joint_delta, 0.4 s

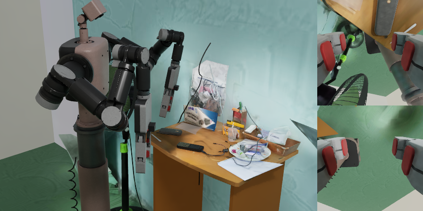R joints -33 72 -116 116 71 -148 -111, 337 -438 138, -1 -2 -100, -4 -100 3, 105. L joints -154 -97 136 -75 -60 122 -59, 360 218 93, -18 -8 -98, -15 -98 11, 106. Camera 530 -1713 842, -10 93 -34, 99 11 0

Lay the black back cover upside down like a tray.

R500500500500500500500501 L471391601677557389553501
